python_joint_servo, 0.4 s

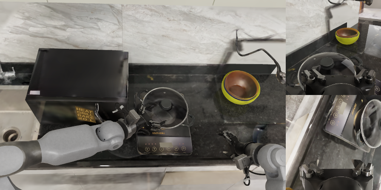R joints -138 11 125 110 8 16 -72, 430 -410 171, 52 26 -82, 73 36 58, 86. L joints -66 -64 93 -108 -123 6 -14, 549 -143 224, 55 -68 -48, -79 -61 -5, 87. Camera 3 -1 1250, 53 -6 -85, -3 -100 5
right.servo_j([-2.410, 0.188, 2.181, 1.919, 0.143, 0.280, -1.255])
right.gripper.move(0.086)
left.servo_j([-1.154, -1.111, 1.623, -1.887, -2.138, 0.099, -0.245])
left.gripper.move(0.087)

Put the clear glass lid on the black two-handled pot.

right.gripper.move(0.088)
left.servo_j([-1.157, -1.109, 1.621, -1.889, -2.140, 0.099, -0.251])
left.gripper.move(0.088)
